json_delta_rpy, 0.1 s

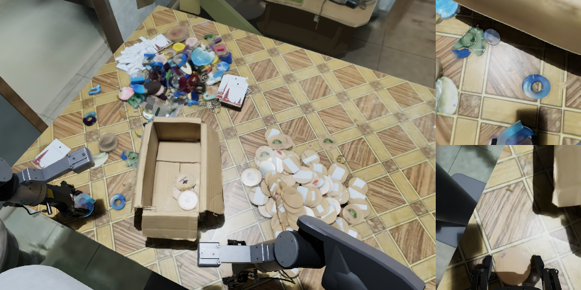R 236 -60 17, -17 42 -89, 93 37 0, 62. L 221 359 26, 23 -16 -96, -62 -78 -2, 51. Camera 151 -69 762, 45 19 -88, 39 -92 0

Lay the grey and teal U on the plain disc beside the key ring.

{"right": {"position": {"x": 2.4, "y": -1.4, "z": 10.6}, "rotation": {"roll": -0.1, "pitch": 0.1, "yaw": -1.0}, "grip": 0.89}, "left": {"position": {"x": 1.3, "y": 0.3, "z": 9.4}, "rotation": {"roll": -0.5, "pitch": 0.2, "yaw": 0.4}, "grip": 0.15}}
